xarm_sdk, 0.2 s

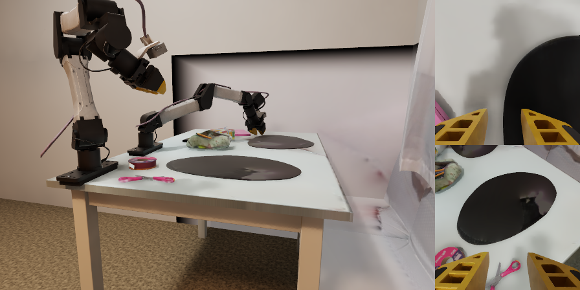R 229 -185 251, 53 61 -59, 75 -66 -1, 34. L 426 689 23, 27 53 -80, 92 -38 6, 29. Camera 551 -893 243, -22 96 -18, 98 22 0
right.set_servo_cartesian([229.1, -185.0, 251.2, -179.0, -53.8, 48.0])
right.set_gripper_position(310)
left.set_servo_cartesian([426.1, 689.4, 22.7, 175.9, -36.4, 69.8])
left.set_gripper_position(266)

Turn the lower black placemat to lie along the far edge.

right.set_servo_cartesian([249.2, -191.8, 249.7, -171.4, -47.9, 40.9])
right.set_gripper_position(312)
left.set_servo_cartesian([428.4, 690.3, 50.7, 174.8, -38.6, 70.5])
left.set_gripper_position(272)
